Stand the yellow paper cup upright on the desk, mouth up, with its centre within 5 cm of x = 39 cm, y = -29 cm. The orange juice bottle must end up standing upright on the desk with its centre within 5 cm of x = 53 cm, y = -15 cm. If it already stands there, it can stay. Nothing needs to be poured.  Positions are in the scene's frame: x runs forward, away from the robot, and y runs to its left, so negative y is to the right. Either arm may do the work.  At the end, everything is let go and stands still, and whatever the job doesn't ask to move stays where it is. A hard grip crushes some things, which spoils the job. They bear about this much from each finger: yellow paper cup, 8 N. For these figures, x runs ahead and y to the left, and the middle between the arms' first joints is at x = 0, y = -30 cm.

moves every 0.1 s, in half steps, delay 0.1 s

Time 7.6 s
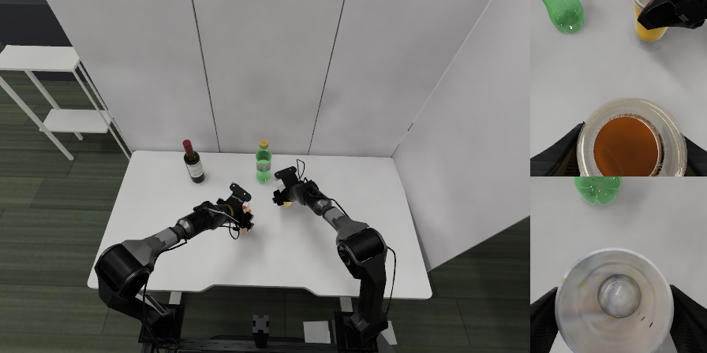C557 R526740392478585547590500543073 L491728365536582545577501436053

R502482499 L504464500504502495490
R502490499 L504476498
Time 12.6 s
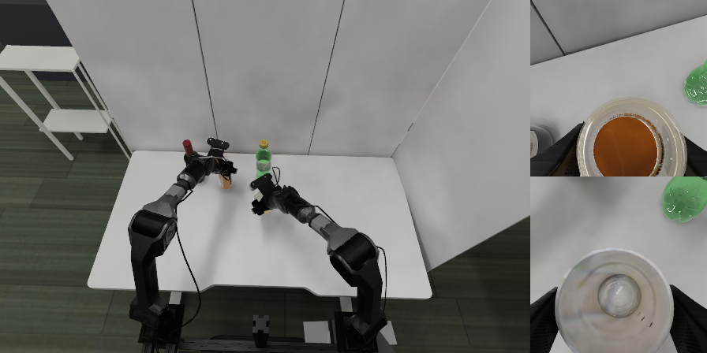C557 R504737381469584543580499560073 L469732414519581555594501467053

R488548495 L497530504
R493544495497498499500 L497524504
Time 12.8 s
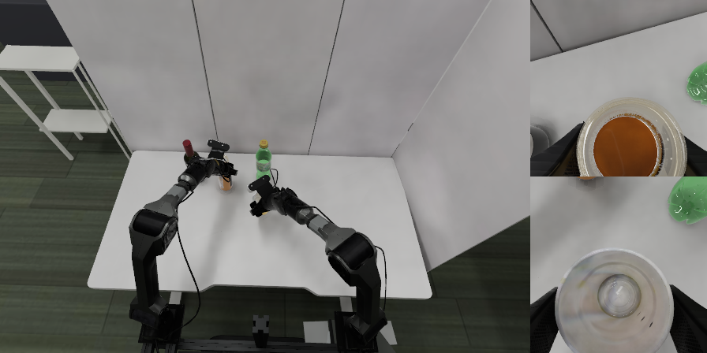C557 R503739380468584543580499561073 L469735414519581555594501467053

R495544496 L497512504
R498540496 L497506504
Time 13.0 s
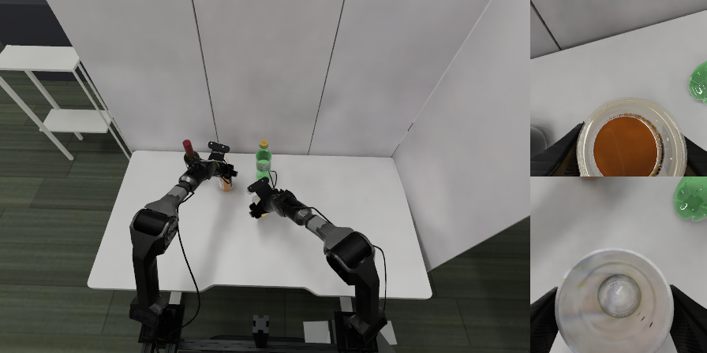C557 R503742380468584543579499561073 L469736415519581556594501467053

R499538498 L496506502
R499534498 L496506500
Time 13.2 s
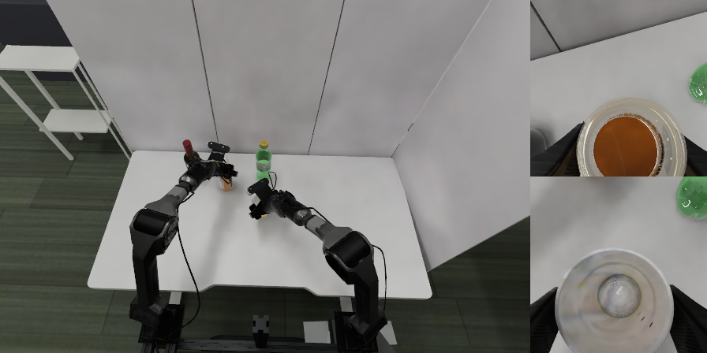C557 R502743380468584543579500561073 L469736415519581556594501467053

R499532498 L496506500
R501534497 L496506500
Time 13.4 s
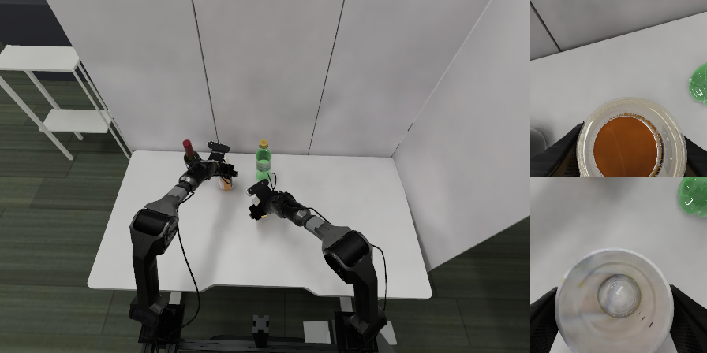C557 R502745380468584543579500561073 L469736415519581556594501467053

R501536497 L496506500
R501530497 L496506500
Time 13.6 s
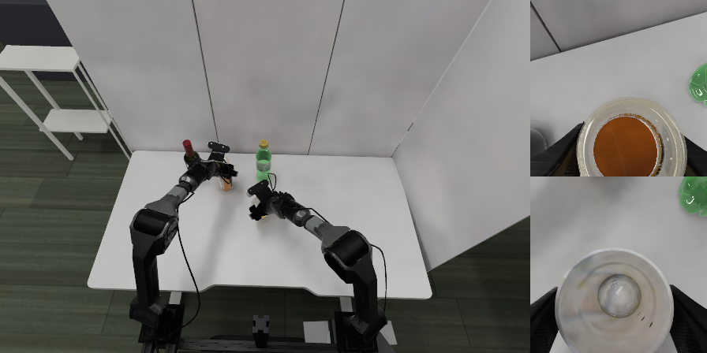C557 R502746380468584543579500561073 L469736415519580556594501467053

R501524497 L497506499
R501520497 L499506498
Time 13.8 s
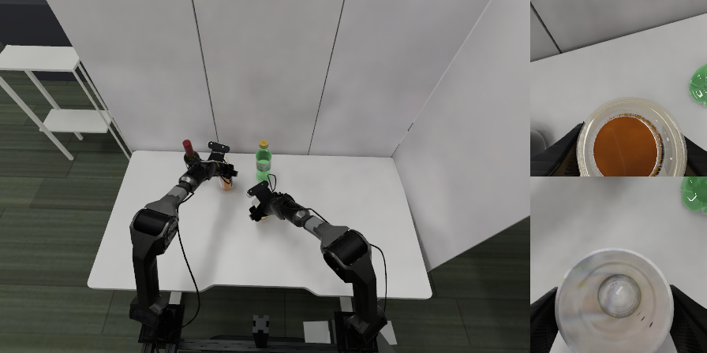C557 R502747380468584543579500561073 L469736415519580557594501467053

R501520497 L499506498
R501520497 L497506499
R501520497 L497506499
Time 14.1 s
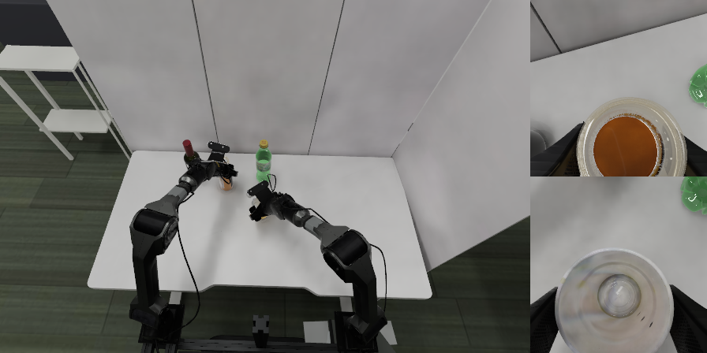C557 R502747380467584543579500561073 L469736415519580557594501467053

R501516497 L499506498
R503512496 L499504498
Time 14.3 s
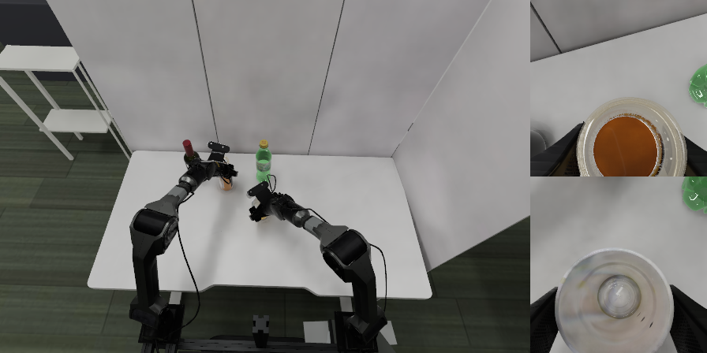C557 R502748380467584543579500561073 L469736415519580557594501467053

R503510496 L499506498
R503510496 L497506499
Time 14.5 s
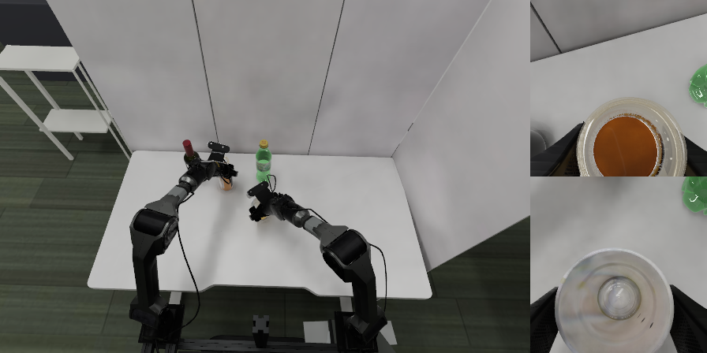C557 R502748380467584543579500561073 L469736415519580557594501467053

R504510495 L499506498
R504510495 L499506498
R504510495 L499506498
R504510495 L499504498
R504510495 L497506499
R502510495 L497506499
R503510496 L499504498
R503508496 L499504498
R503508496 L499504498
R503508496 L499504498
R503508496 L499506498
R503508496 L499504498
R503508496 L499504498
R503508496 L499504498
R503508496 L499504498
R503508496499500498527 L499504498500500500540
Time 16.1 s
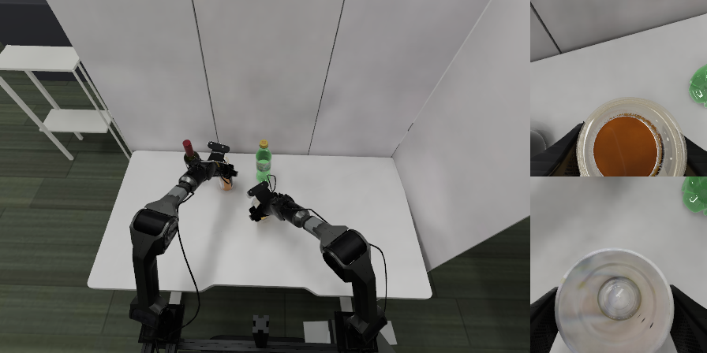C557 R502748380467584543579500561073 L469736415519580557594501467053

R503506496499500498527 L499504498500500500540
R500496500500500500514 L498506496498500501534
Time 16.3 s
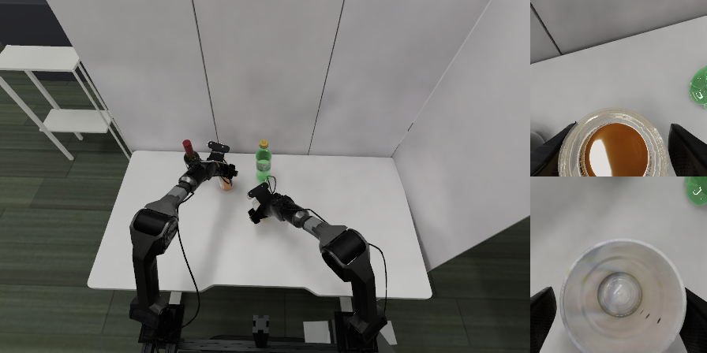C557 R503751379468585541579500561091 L469736416520579558594501467074

R492476507 L496508493496500502515
R491470509507500505500 L498508492
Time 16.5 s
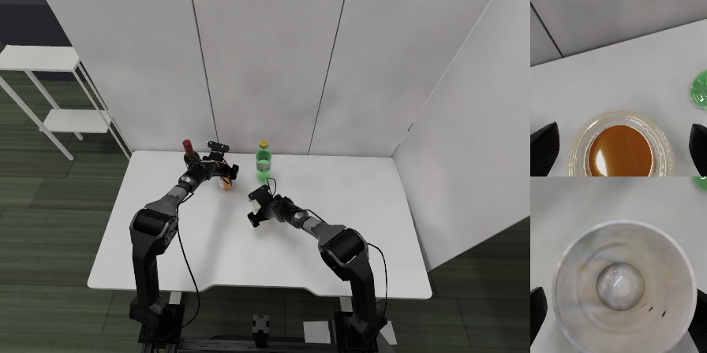C557 R504753378470587540579500561098 L469736416520579558595501467096

R492470511507500505500 L498508492
R491470512507500505500 L498508492
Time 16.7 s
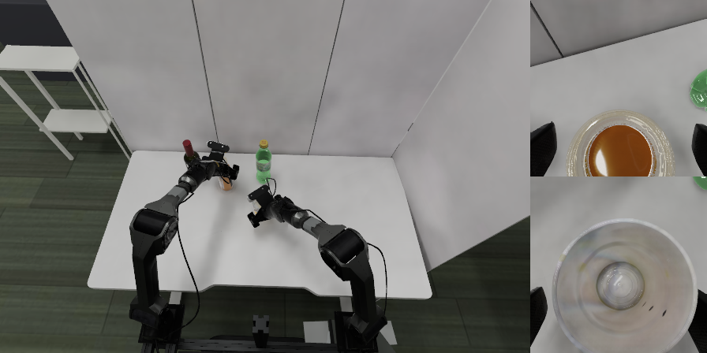C557 R504753378470587540579500561098 L469736416520579558595501467099

R491470512507500505500 L498508492
R500452500507500505500 L491488475
R508436489507500505500 L487466459
R520410473507500505500 L480434438
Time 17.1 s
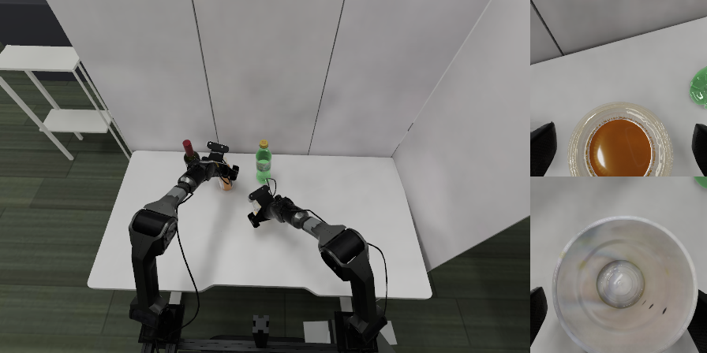C557 R504753377470587539579500561098 L468735414520579558595501467099

R526390465508500507500 L475414425
R531382460508500507500 L472406415
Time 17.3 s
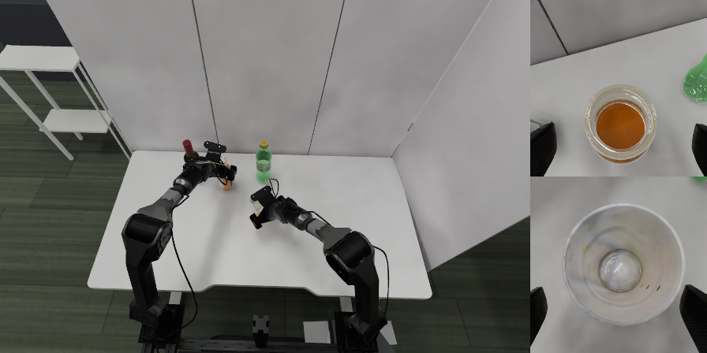C557 R507748374470587539579500561098 L467728410520578559595501468099

R533382457508500507500 L471406413
R521412472507500505500 L480444438494500501500
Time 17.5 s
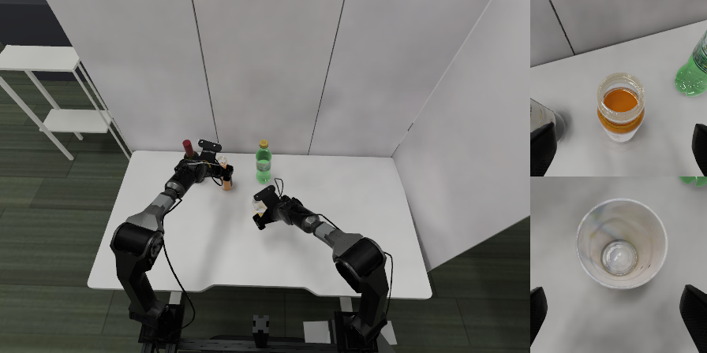C557 R510740370470587540579499561098 L465718404520578559595501468099

R509442491507500505500 L488480466494500501500
R498462501507500505500 L494508485492500502500
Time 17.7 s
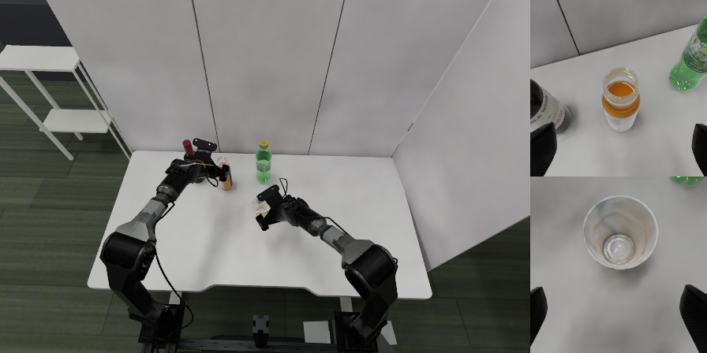C557 R512735368470587540579499561098 L463712399520577560595501468099

R496468505507500505500 L497514490492500502500
R494466506507500505500 L499512489494500501500
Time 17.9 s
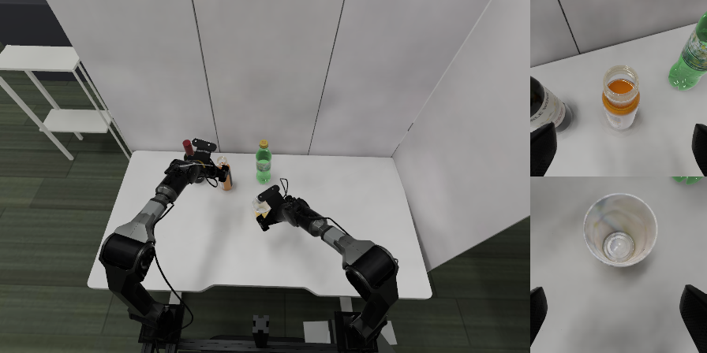C557 R512736367470587540579499561098 L463712399520578560595501468099

R495464507508502507500 L498512492495500503500
R495464507508502507500 L498510492495500503500
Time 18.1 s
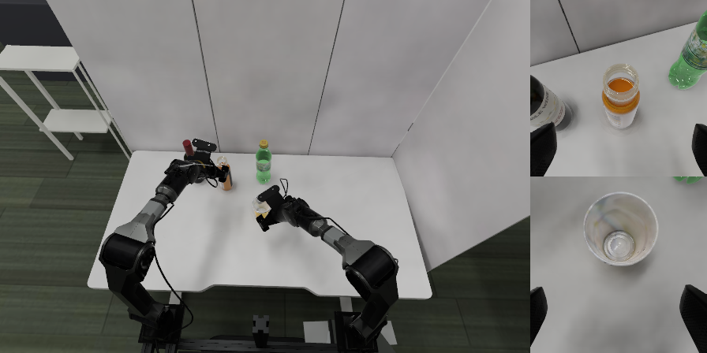C557 R512736367470587539579499561098 L463712399520578559595501468099

R495464507508500507500 L499508494
R495464507508500507500 L499508494
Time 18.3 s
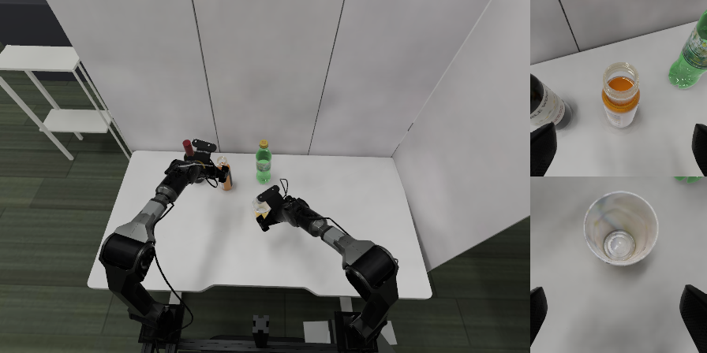C557 R512736367470587539579499561098 L463712399520578559595500468099

R495464507508500507500 L499508494
R495462507508500507500 L499508494
R493462508508500507500 L499508494
R493462508508500507500 L499508494
R495462507508500507500 L499508494
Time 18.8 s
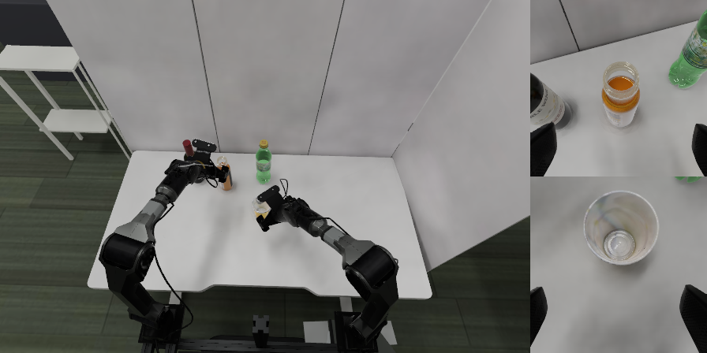C557 R512736367470587539579499561098 L463713398520579559595500468099

R496462509508500507500 L500506496
R493462508508500507500 L501504497
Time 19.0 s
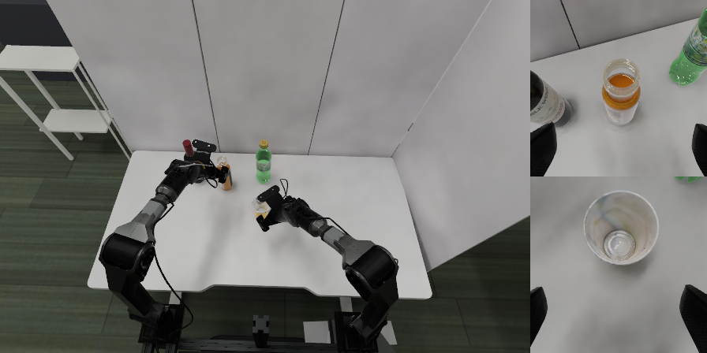C557 R512736367470587539579499561098 L463713398519579558595500468099

R493462508508500507500
R493462508508502507500
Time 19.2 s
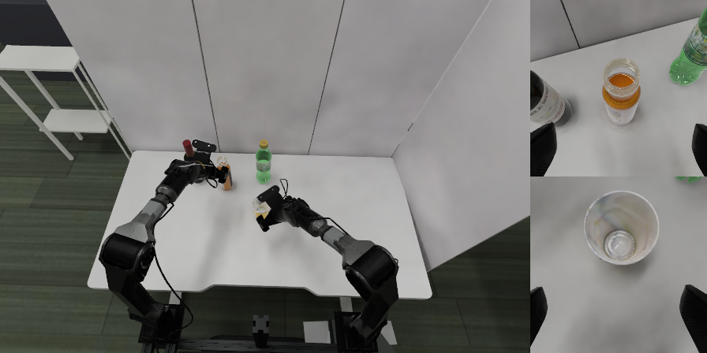C557 R512736367470587539579499561098 L462713398519579558595501468099

R496462509508502507500
R496462509508502507500
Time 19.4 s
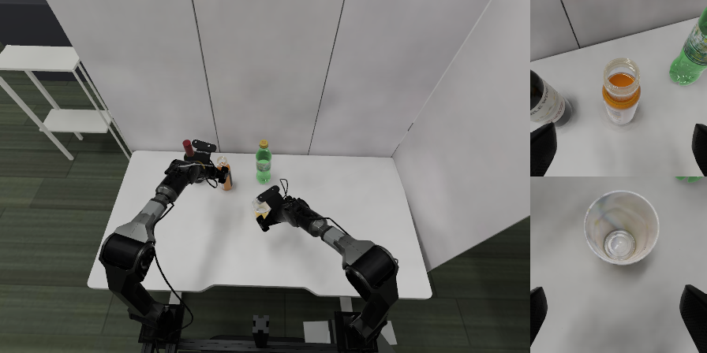C557 R512736367470587539579499561098 L462713398519579558595501468099

R493462508508500507500
R493462508508500507500
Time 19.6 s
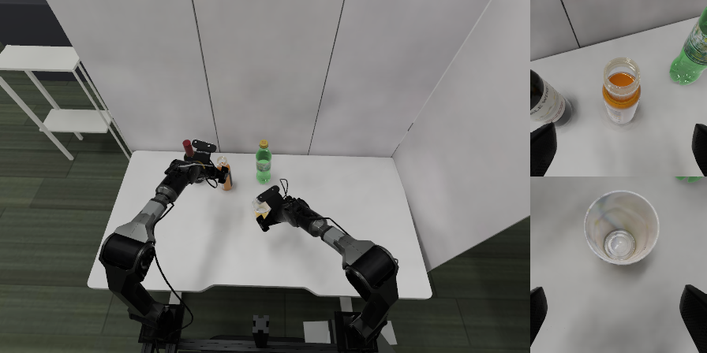C557 R512736367470587539579499561098 L462713398519579558595501468099

R494462510508502507500
R496462509508502507500
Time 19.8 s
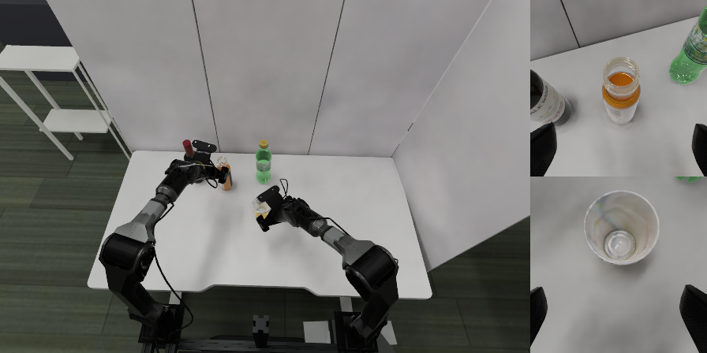C557 R512736367470587539579499561098 L463713398519579558595501468099

R494462510508502507500
R493462508508500507500
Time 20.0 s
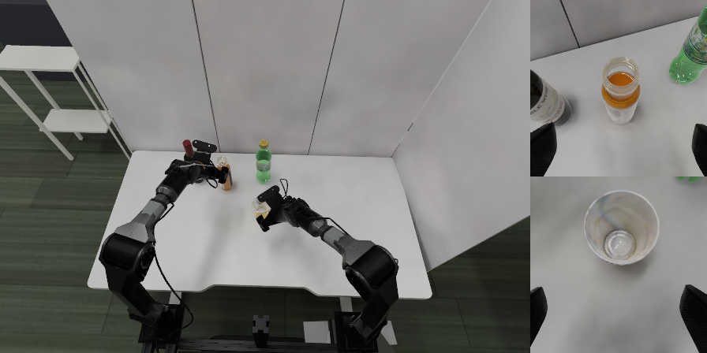C557 R512736367470587539579499561098 L463713398519579558595501468099

R494462510508500507500
R494462510508500507500
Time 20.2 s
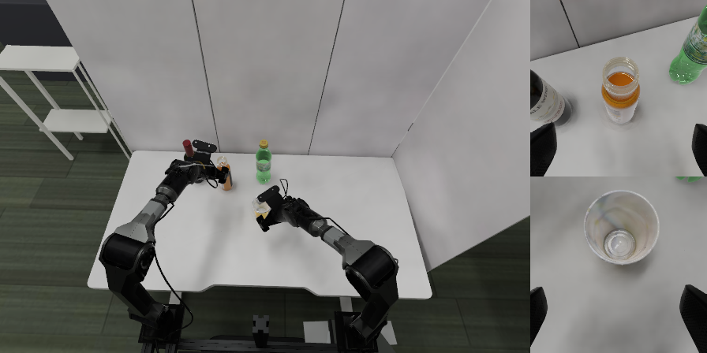C557 R512736367470587539579499561098 L463713398519579558595501468099

R494462510508502507500
R493462508508502507500
R494462510508502507500
R494462510508500507500
R493462508508500507500
R494462510508502507500
R494462510508502507500
done
